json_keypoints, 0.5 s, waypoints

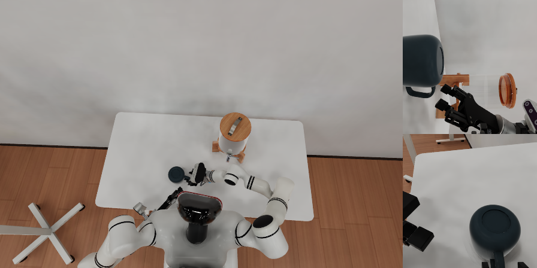R 287 48 93, 17 61 -77, 96 -26 0, 43. L 197 93 183, 74 -67 0, 0 0 100, 44. Camera -20 -36 1354, 41 2 -91, 0 -100 -2
{"right": {"points": [267.0, -25.8, 185.6, 256.5, 56.1, 92.9, 317.6, 39.4, 92.8]}, "left": {"points": [108.4, 173.6, 182.9, 197.1, 92.9, 215.1, 197.2, 92.9, 151.1]}}

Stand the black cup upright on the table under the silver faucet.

{"right": {"points": [272.4, -6.9, 164.1, 261.6, 75.2, 71.5, 323.2, 58.6, 71.6]}, "left": {"points": [108.7, 173.8, 182.6, 197.4, 93.0, 214.7, 197.5, 92.9, 151.0]}}
